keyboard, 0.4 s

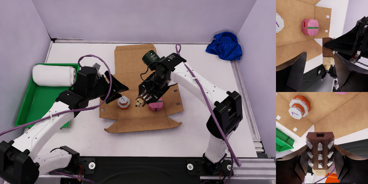R 30 769 441, -25 96 12, 73 26 -63, 46. L -72 731 450, 60 53 60, 58 -80 12, 55. Camera 943, 0 85 52, 100 0 0

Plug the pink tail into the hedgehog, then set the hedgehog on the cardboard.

R> f1 w1 i4 q8 j1 x44 L> a30 f16 w41 i5 q1 j9
